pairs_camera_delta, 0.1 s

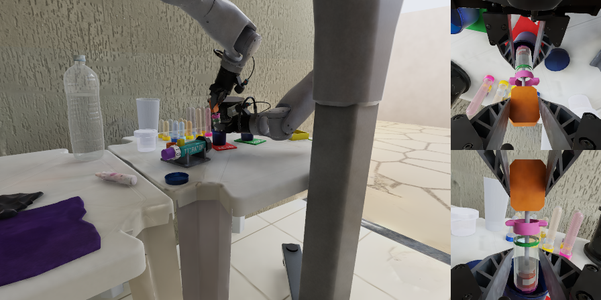R -28 -97 1000, -83 -5 56, 54 -38 76, 28. L -42 -166 976, -36 71 60, -52 38 -76, 32. Camera 254, -1 -96 -27

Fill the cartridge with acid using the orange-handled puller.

R: position x=+0 y=+0 z=+0 rotation rx=-0.1 ry=-0.1 rz=-0.1 grip=-28 | L: position x=+1 y=+3 z=+0 rotation rx=+0.9 ry=+7.1 rz=+2.4 grip=-32
